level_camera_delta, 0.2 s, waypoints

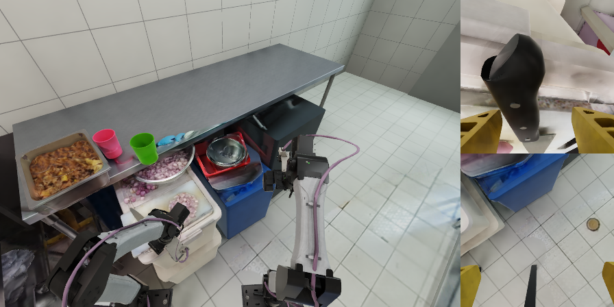R 188 568 409, -2 89 45, 100 0 3, 94. L -268 842 322, -32 93 18, -59 -5 -81, 52. Camera 877, 1 71 70, 100 -1 0

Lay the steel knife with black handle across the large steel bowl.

L502502509504500498496
